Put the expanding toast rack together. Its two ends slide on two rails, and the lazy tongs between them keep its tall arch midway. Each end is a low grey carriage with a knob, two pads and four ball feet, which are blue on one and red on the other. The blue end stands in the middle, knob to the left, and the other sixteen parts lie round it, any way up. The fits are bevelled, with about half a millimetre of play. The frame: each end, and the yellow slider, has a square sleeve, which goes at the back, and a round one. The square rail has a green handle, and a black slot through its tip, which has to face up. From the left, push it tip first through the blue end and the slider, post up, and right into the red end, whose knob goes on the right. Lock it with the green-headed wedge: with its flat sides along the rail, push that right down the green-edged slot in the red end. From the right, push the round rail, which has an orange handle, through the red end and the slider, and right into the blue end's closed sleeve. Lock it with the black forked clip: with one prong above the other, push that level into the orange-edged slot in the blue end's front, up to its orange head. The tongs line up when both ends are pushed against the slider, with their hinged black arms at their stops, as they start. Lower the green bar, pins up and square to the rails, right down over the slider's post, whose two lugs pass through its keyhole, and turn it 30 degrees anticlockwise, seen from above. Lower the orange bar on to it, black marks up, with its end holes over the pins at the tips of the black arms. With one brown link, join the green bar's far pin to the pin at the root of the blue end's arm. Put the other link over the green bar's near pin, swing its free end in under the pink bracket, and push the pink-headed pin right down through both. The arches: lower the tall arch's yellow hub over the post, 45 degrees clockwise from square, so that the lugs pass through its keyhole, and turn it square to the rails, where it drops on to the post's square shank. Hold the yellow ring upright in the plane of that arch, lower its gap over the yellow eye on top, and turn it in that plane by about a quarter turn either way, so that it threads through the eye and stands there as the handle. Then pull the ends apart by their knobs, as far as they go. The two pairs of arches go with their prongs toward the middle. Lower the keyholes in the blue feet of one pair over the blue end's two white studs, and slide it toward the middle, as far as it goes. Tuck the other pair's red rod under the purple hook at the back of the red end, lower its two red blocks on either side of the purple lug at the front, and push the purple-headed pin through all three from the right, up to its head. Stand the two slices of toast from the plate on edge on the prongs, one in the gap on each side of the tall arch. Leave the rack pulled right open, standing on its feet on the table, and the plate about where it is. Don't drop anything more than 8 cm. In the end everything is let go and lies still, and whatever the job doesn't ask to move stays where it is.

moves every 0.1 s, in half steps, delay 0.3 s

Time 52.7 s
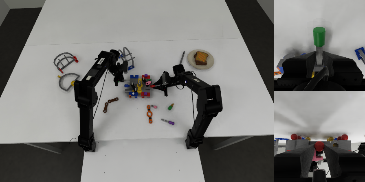C561 R523719380413549504496501400020 L473718392534594499503500600014

L528500499
L522500499
L516500499
L516500501
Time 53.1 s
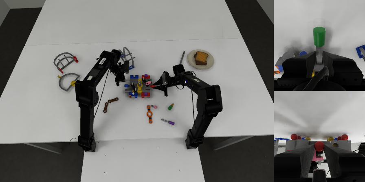C561 R523719380413549504496501400020 L476718391534594499503500600014

L516500501
L514500499
L508500500
L508500500
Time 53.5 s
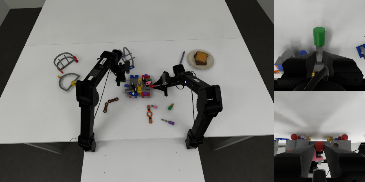C561 R523719380413549504496501400020 L477718391534594499503500600014

L508500500
L508500500
L508500500
L508500500
L508498500
L508498500
L506498500
L506500500
L504500500
L500498500500500500490
L500498500500500500514
L500500500500500500510
L496500500500500502507
L462510504501494518500
L456512506501492520500
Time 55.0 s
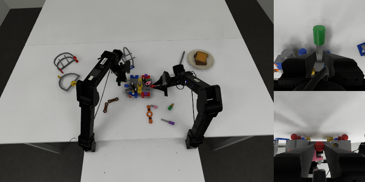C561 R523719380413549504496501400020 L482717391542591498506500600023

L456514506501494520500
R500500500500500500514 L456498504501494518500
R500500500500500500510 L460480502501496514500
R500498500500500500507 L474480503502498508500
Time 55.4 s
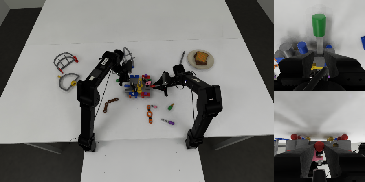C561 R523719380413549504496501400020 L481717391540592498506500600023

R512482507 L480480501502500508500
R520476507 L480480501502500508500
R520476501 L478482501502500508500
R512480501 L480494501500500508500
